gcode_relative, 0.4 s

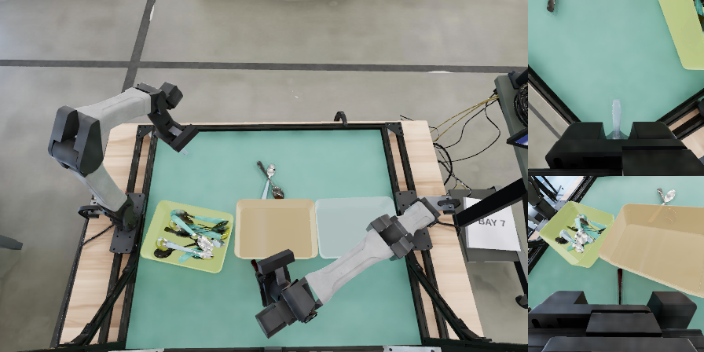R -208 16 69, 50 42 -75, 40 -89 -23, 37. L 270 337 87, -11 -17 -98, -78 63 -2, 8. Camera -297 19 1019, 42 0 -91, -1 -100 -1

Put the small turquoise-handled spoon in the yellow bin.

T1 G91 G1 X-0.3 Y-0.4 Z-1.4 A-0.3 B-0.1 C0.0 S37.0
T2 G91 G1 X0.0 Y-0.3 Z0.0 A0.0 B0.0 C-0.2 S0.0
